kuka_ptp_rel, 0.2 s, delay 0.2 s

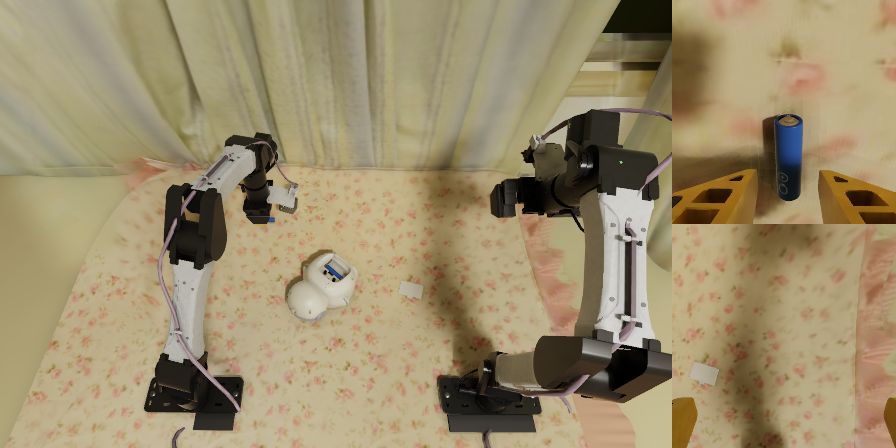R joints -12 77 97 -83 -6 -12, 279 -349 297, 47 2 -88, 3 -100 -1, 94. L joints -13 137 120 -74 0 78, 451 212 29, -1 2 -100, -100 1 1, 29. Camera -169 -1 877, 57 1 -82, 1 -100 -1

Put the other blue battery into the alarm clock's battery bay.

L: PTP_REL {A1 -0.03, A2 0.26, A3 -0.77, A4 1.11, A5 0.00, A6 -0.02}
L: GRIP(30.1)
